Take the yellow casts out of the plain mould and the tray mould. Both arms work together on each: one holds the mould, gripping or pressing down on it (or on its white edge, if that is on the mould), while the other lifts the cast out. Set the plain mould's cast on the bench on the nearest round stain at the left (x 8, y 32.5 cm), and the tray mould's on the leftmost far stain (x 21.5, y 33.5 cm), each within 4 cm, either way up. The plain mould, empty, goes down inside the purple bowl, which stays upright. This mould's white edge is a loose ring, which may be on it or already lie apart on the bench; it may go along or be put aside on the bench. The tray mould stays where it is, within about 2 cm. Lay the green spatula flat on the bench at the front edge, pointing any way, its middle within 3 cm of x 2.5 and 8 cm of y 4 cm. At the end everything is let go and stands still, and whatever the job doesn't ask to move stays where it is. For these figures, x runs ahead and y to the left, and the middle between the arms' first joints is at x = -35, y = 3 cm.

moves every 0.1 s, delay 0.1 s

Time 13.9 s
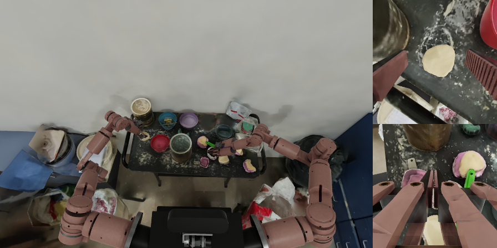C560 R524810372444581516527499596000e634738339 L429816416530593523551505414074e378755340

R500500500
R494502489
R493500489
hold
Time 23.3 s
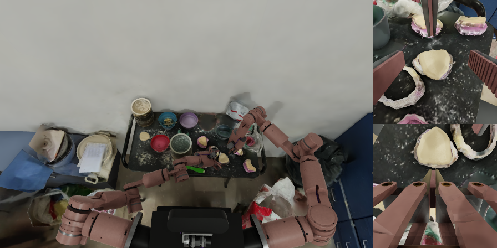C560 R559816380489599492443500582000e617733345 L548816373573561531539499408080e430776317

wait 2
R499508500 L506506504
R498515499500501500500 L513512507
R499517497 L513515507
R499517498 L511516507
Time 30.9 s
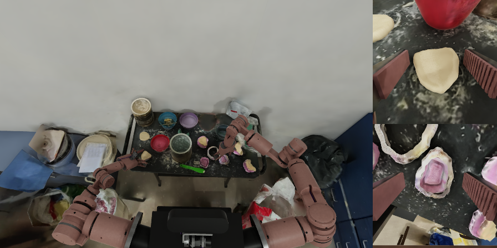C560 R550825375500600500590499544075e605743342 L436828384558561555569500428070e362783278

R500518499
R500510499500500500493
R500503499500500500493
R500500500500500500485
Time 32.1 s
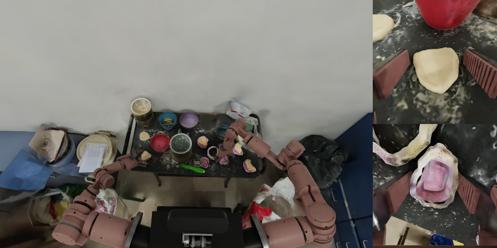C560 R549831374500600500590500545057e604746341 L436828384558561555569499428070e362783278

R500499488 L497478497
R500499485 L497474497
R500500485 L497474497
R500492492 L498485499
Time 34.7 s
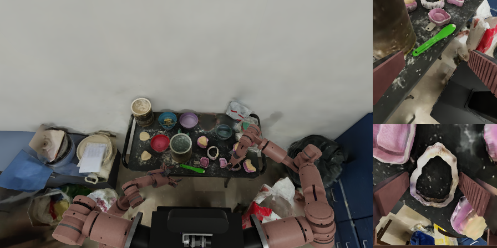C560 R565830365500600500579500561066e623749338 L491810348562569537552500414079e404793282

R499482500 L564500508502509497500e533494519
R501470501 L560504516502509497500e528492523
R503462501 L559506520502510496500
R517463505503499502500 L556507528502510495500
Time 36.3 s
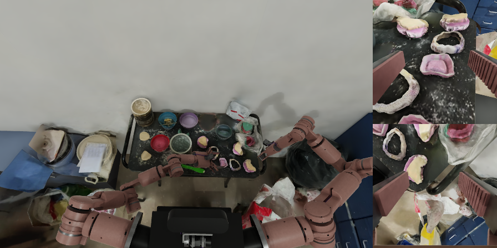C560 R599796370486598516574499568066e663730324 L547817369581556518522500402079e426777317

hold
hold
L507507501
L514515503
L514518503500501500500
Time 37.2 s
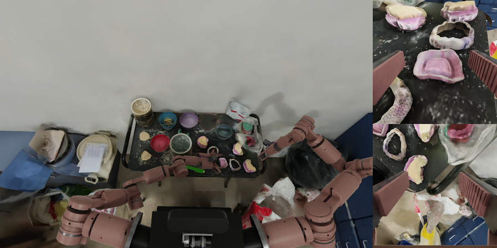C560 R599796370486598516573499568066e663730324 L552828370581556518522500402080e430774320

L500502500500500500460
L500499500500500500460
L500500500500500500460
L500500500500500500460
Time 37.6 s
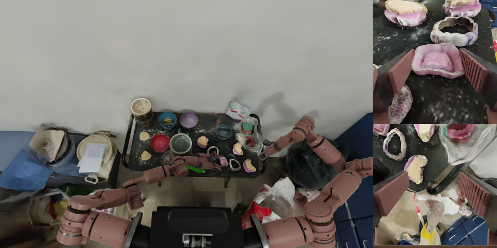C560 R599796370486598516573499568066e663730324 L552828370581556518522500402057e430774320

L500500500500500500460
L500490500
L500480500
L500476501
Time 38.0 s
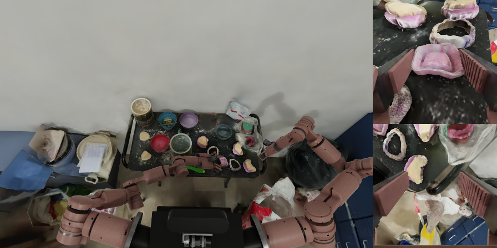C560 R599796370486598516573499568066e663730324 L553826370581556517522499402057e430774320

L500476501e495496509
L500486501e496496508
L500497500
hold
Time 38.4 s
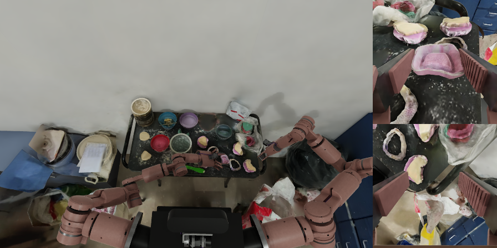C560 R599796370486598516573499568066e663730324 L553818370581556518522499402057e429773322

hold
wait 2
L496494507499498502490
L492488514499495503490
L485477527498490505490
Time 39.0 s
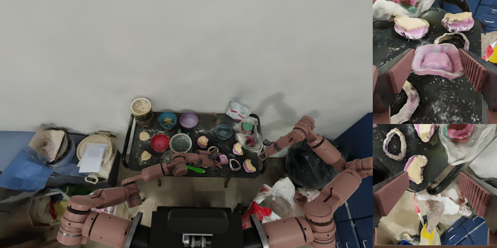C560 R599796370486598516573499568066e663730324 L551818371579558519524499403057e429772323

L478472536497486507490
L474469543498485507490
L469472545498485506490e499478522
L464479547499486504490e492482522
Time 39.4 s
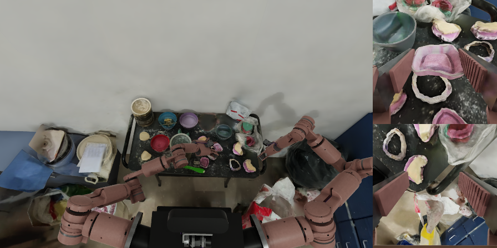C560 R599796370486598516573499568066e663730324 L540805390566568533546498411056e430766328

L460487548500487504490
L456495547499488502490
L454499547500489501490
L452502547500489501490
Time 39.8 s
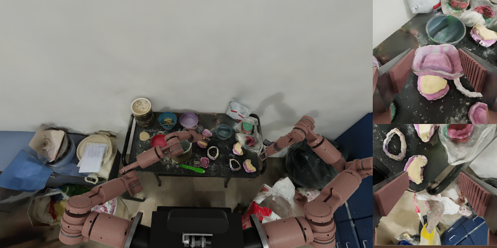C560 R599796370486598516573499568066e663730324 L522803410556570543561500421056e426761335

L453502547500489500490
L456502544500489500490
L459502541500490500490
L470501530500493500490
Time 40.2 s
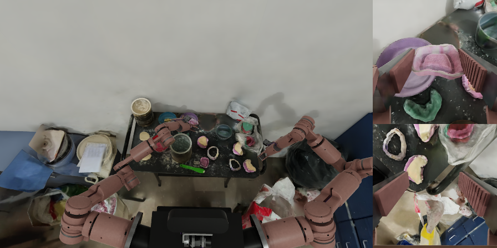C560 R599796370486598516573499568066e663730324 L504804429549570552573500431056e420759339

L479500520500495500490
L491500509
L498500503
hold
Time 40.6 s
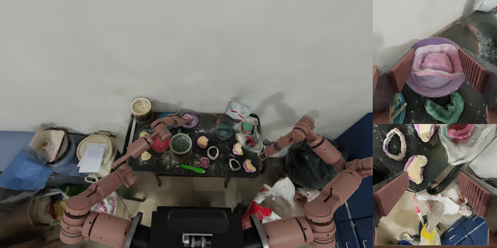C560 R599796370486598516573499568066e663730324 L499804434546570554576500435056e418757340

hold
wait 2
L503509503
L506518507
L506522507
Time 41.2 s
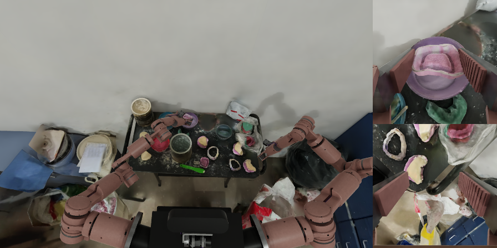C560 R599796370486598516573499568066e663730324 L499808436546570554576500435056e420756340

L505521506
L504521504
L503520503
L503518502
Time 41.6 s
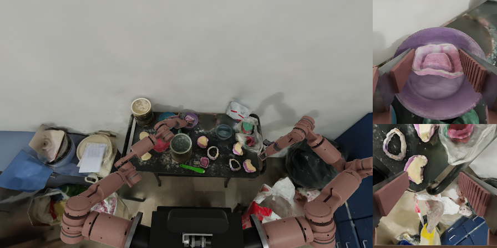C560 R599796370486598516573499568066e663730324 L501816438546570554576500435056e423754340

L502517502
L501509501500500500514
L501502500500500500510
L500500500500500500508
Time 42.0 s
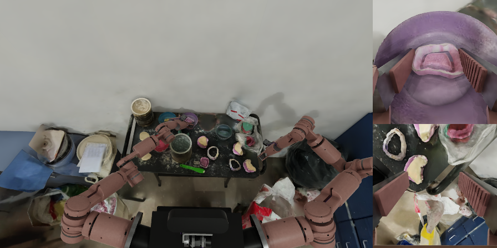C560 R599796370486598516573499568066e663730324 L501822439546570554576500435060e426753340

hold
hold
hold
hold
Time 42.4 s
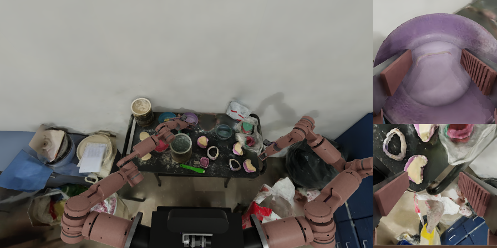C560 R599796370486598516573499568066e663730324 L502821439546570554576500435064e425753340

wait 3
L499489499
L498478497
L496467495
L493460493
L487454486
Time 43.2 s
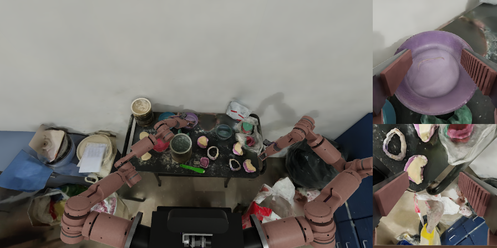C560 R599796370486598516573499568066e663730324 L501810437547570554576500435064e422755340

L482452479
L485465483
L490476488
L494489494
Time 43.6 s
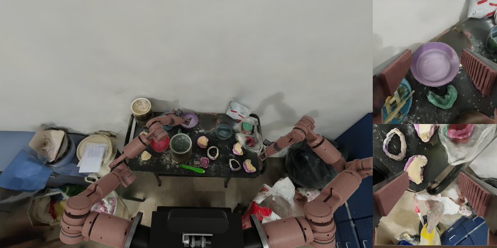C560 R599796370486598516573499568066e663730324 L495793430547570554576500435064e415758341

L498497499
hold
hold
hold
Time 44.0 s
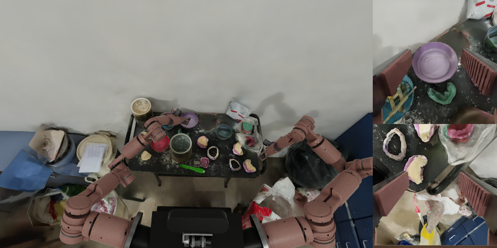C560 R599796370486598516573499568066e663730324 L494791429547570554576500435064e414758341

hold
hold
hold
hold
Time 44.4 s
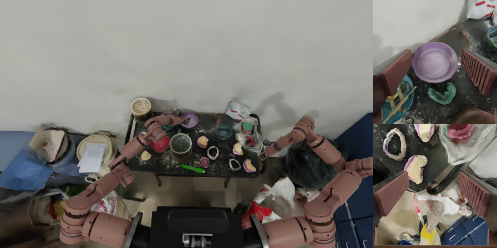C560 R599796370486598516573499568066e663730324 L494791429547570554576500435064e414758341

hold
hold
hold
hold
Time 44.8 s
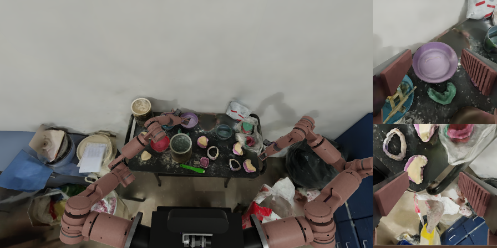C560 R599796370486598516573499568066e663730324 L494791429547570554576500435064e414758341

hold
hold
hold
hold
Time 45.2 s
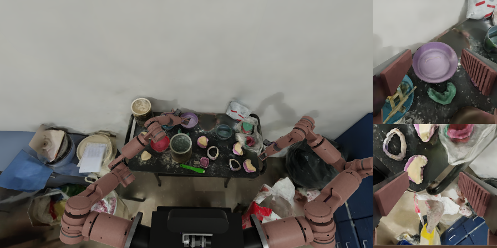C560 R599796370486598516573499568066e663730324 L494791429547570554576500435064e414758341

done
